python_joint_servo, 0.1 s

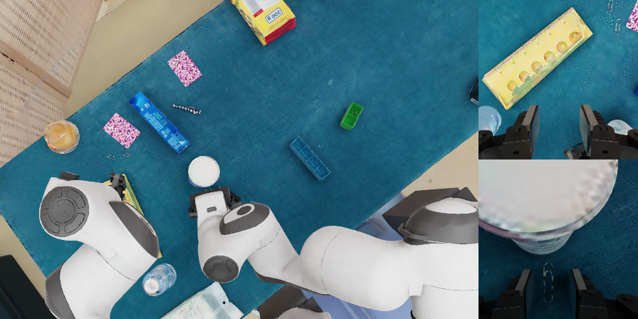R joints 73 39 -20 -110 -32 149 62, 425 228 25, 44 -18 -88, -37 -93 1, 28. L joints -22 -6 37 -127 6 125 -73, 504 398 277, 4 4 -100, 64 -77 0, 32. Camera 362 183 1224, 8 -5 -100, -57 -82 -1
right.servo_j([1.271, 0.686, -0.346, -1.928, -0.554, 2.600, 1.076])
right.gripper.move(0.028)
left.servo_j([-0.383, -0.104, 0.641, -2.214, 0.106, 2.179, -1.270])
left.gripper.move(0.032)

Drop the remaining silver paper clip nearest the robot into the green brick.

right.servo_j([1.262, 0.704, -0.347, -1.921, -0.552, 2.626, 1.079])
